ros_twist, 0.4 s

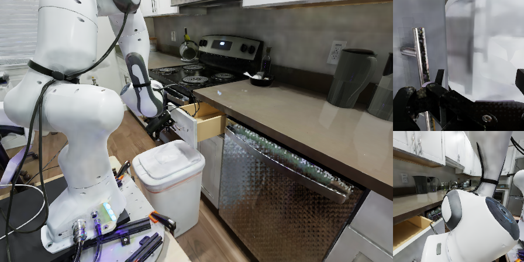R 418 293 -170, 53 -7 -85, -84 10 -53, 87. Camera -21 -498 360, 54 68 -49, 78 -63 0

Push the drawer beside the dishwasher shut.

twist: {linear: {x: 0.135, y: -0.015, z: 0.002}, angular: {x: 0.00, y: 0.01, z: 0.00}}
gripper: {position: 0.088}
